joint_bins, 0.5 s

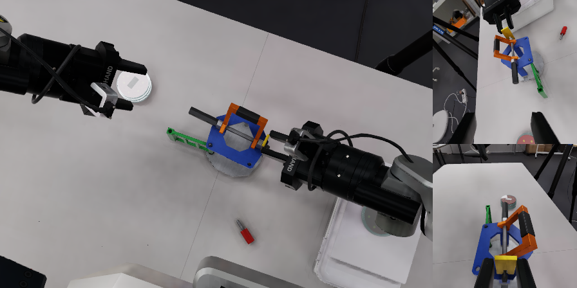R joints -64 -51 91 -76 -12 -32 -54, 334 -31 153, 11 91 -41, 99 -11 1, 23. L joints -59 84 -86 -89 4 -40 78, 337 234 222, 22 -80 -55, -86 11 -50, 58. Camera 165 19 1067, 15 5 -99, 33 -94 0

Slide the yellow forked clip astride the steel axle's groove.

130 131 128 133 128 126 127 0 128 128 128 128 128 128 128 169
